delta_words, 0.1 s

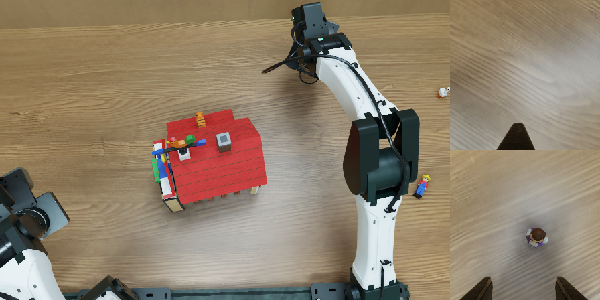R 213 819 529, 17 86 48, 91 4 -40, 40. L -347 733 132, -22 91 36, 85 0 53, 0. Camera 906, 0 94 34, 100 0 0

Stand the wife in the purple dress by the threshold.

R right 8 down 16 away 1 tipnear 1 cw 1 tipright 2 open 1
